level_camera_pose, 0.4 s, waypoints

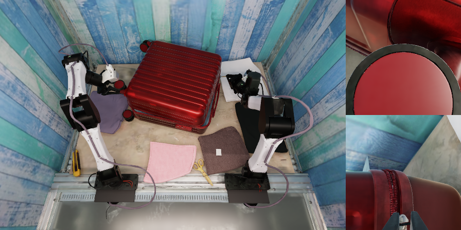R 287 808 699, -38 31 87, 43 89 -14, 8. L -293 751 589, 67 73 14, 15 5 -99, 54. Camera 947, -2 87 50, 100 2 0
R572702425462531587543589486008 L427688397567573514515505401054

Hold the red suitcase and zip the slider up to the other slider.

R574705436442516580519598495000 L427688396566574513513506401027
